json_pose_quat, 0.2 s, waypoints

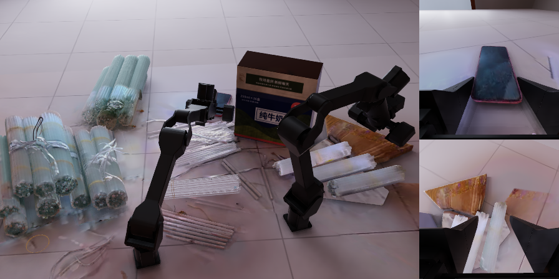R 93 -515 194, 15 -51 -85, -95 -31 2, 58. L 611 -150 14, 74 -46 -49, -52 -85 1, 76. Camera -703 251 945, 75 -22 -62, -28 -96 0
{"right": {"position": [0.093, -0.515, 0.194], "rotation": [0.169, 0.778, -0.564, 0.219], "gripper": 0.058}, "left": {"position": [0.611, -0.150, 0.014], "rotation": [0.141, 0.832, -0.231, 0.484], "gripper": 0.076}}

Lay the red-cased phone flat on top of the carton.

{"left": {"position": [0.609, -0.149, 0.019], "rotation": [0.138, 0.833, -0.232, 0.483], "gripper": 0.064}}
